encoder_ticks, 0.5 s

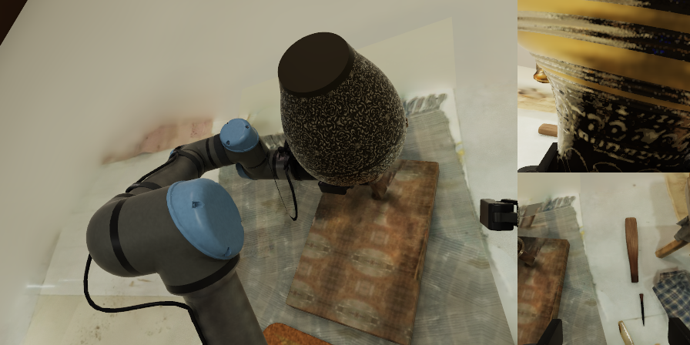R joints -74 -55 -111 -78 84 15, 378 -279 447, 47 0 -88, 0 -100 -1, 88. L joints -73 -130 -91 -140 17 169, 583 -6 172, -1 -100 3, -98 1 20, 87. Camera 153 -188 982, 40 45 -80, 21 -90 -39
1209,1421,786,1164,3003,2216,88,1222,571,1016,451,2242,3970,87

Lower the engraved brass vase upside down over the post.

1209,1421,786,1164,3003,2216,88,1221,564,1014,456,2241,3970,48
